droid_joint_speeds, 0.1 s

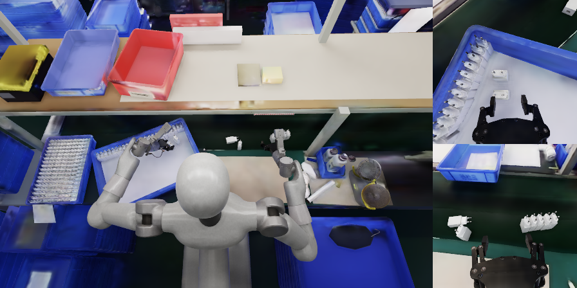R joints -17 37 12 -124 44 50 -5, 455 -315 161, 83 11 -55, 14 -99 1, 71. L joints -22 58 28 -101 -34 51 -28, 480 270 105, 49 -33 -80, -64 -76 -8, 49. Camera -155 -43 1313, 46 2 -89, 0 -100 -2

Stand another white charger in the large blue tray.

[0.00, 0.00, 0.00, 0.00, 0.00, 0.00, 0.00, 0.00, -0.55, -0.61, 0.62, -0.38, -1.72, 1.12, 2.27, 0.35]
